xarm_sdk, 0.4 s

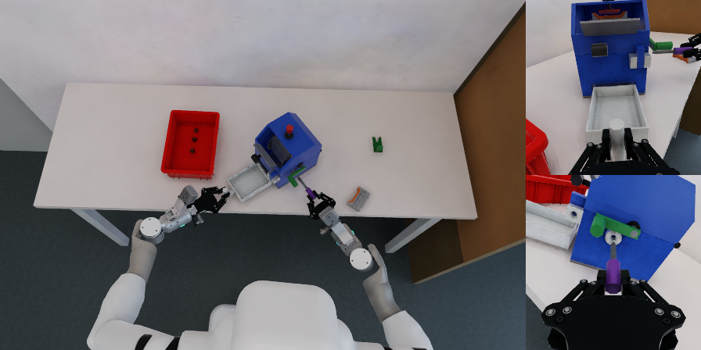R 483 -107 82, 83 53 -20, 56 -74 37, 16. L 488 176 60, 59 -79 -17, -80 -60 1, 16. Camera 30 42 1267, 40 1 -92, 5 -100 1
right.set_servo_cartesian([482.8, -106.9, 82.1, 117.8, -65.1, 97.0])
right.set_gripper_position(186)
left.set_servo_cartesian([488.4, 175.9, 60.4, 177.7, -80.1, -50.9])
left.set_gripper_position(186)

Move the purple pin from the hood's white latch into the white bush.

right.set_servo_cartesian([488.8, -102.7, 82.9, 117.8, -65.1, 97.1])
right.set_gripper_position(0)
left.set_servo_cartesian([490.7, 173.3, 61.7, 178.1, -80.2, -51.2])
left.set_gripper_position(0)
